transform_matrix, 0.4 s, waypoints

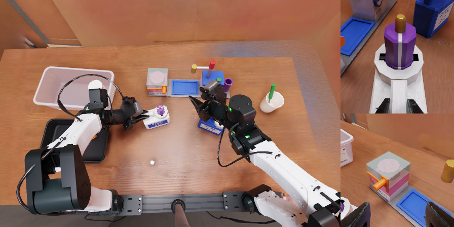R 359 -59 210, 75 60 -30, 62 -78 0, 48. L 327 134 110, 23 -85 -47, -97 -26 0, 14. Camera 68 36 801, 35 0 -94, -3 -100 -1
right matrix: 0.234 0.624 0.746 0.359 0.184 -0.782 0.596 -0.059 0.955 -0.002 -0.298 0.210; gripper: 0.048
left matrix: 0.122 -0.966 0.228 0.327 -0.457 -0.258 -0.851 0.134 0.881 -0.001 -0.473 0.110; gripper: 0.014

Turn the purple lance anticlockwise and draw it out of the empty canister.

right matrix: 0.483 0.262 0.835 0.289 0.127 -0.965 0.229 0.054 0.866 -0.005 -0.500 0.160
left matrix: 0.128 -0.966 0.225 0.326 -0.463 -0.259 -0.848 0.134 0.877 0.004 -0.480 0.108; gripper: 0.000
